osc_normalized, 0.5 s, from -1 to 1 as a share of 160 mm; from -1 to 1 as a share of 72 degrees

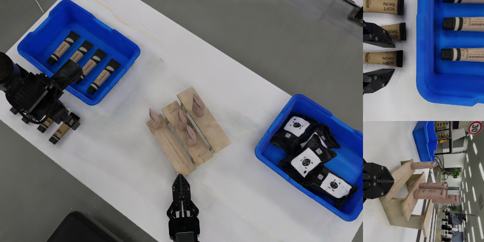R 416 -75 57, 76 63 -19, 64 -77 0, 0. L 367 307 20, 4 0 -100, 0 -100 0, 43. Camera 309 -149 1027, 24 17 -96, 58 -81 0

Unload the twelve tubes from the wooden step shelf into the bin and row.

[0.000, 0.000, 0.003, 0.000, 0.000, 0.000, 1.00, -0.014, -0.331, 0.325, -0.037, -0.243, -0.041, 0.16]
